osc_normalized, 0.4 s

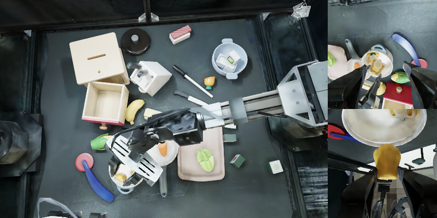R -129 105 120, -45 47 -76, -68 -73 -6, 30. L -203 161 188, 0 -26 -97, 8 96 -26, 60. Camera -97 -12 714, 24 -3 -97, -9 -100 1

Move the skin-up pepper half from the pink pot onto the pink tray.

[0.063, -0.098, 0.084, 0.129, -0.198, 0.349, 1.00, 0.000, 0.000, 0.000, 0.000, 0.000, 0.000, -0.99]
